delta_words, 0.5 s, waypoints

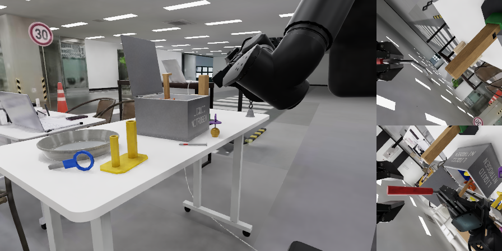R 280 -97 1054, -98 11 -14, 1 -73 -68, 36. L 179 -40 976, -6 6 100, -69 -73 0, 9. Camera 240, 0 23 97, 100 0 0

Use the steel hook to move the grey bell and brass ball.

R down 1 tipaway 0 close 1 L right 11 down 1 away 14 tipaway 2 ccw 1 tipright 4 close 9
